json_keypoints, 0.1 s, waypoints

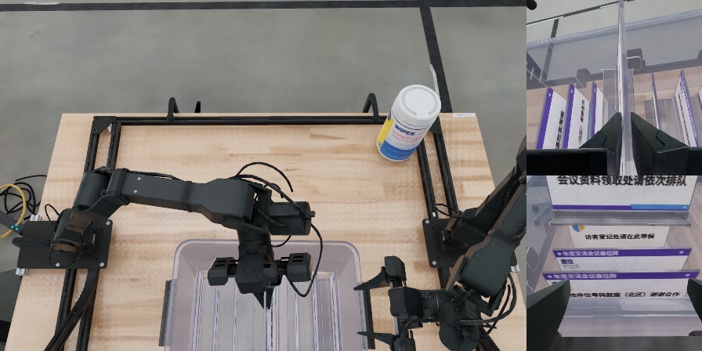R -189 -179 188, 2 88 -48, 100 -2 0, 79. L -179 8 228, -71 -16 -68, 1 97 -24, 4. Camera -312 16 1037, 44 0 -90, -1 -100 0
{"right": {"points": [-191.2, -284.1, 245.6, -238.4, -177.8, 188.0, -139.6, -179.9, 188.0]}, "left": {"points": [-93.6, 26.3, 310.1, -179.2, 19.2, 225.5, -179.5, -4.1, 231.1]}}

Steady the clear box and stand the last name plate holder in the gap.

{"right": {"points": [-190.5, -282.4, 244.5, -237.7, -179.0, 181.7, -138.3, -180.2, 183.8]}, "left": {"points": [-96.7, 4.9, 259.6, -181.0, 6.0, 173.6, -181.2, -13.8, 175.9]}}
